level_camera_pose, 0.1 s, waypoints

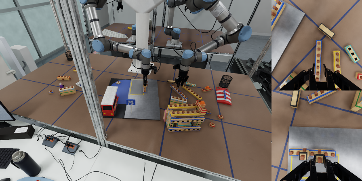R 85 775 1074, 0 100 0, -6 0 -100, 32. L 402 760 1021, 0 100 0, 92 0 40, 36. Camera 842, 0 62 78, 100 0 0
R521694518500600500494500400032 L601690505500600500592500540036

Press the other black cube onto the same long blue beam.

R521694518500600500493500400000 L601690505500600500591500541035
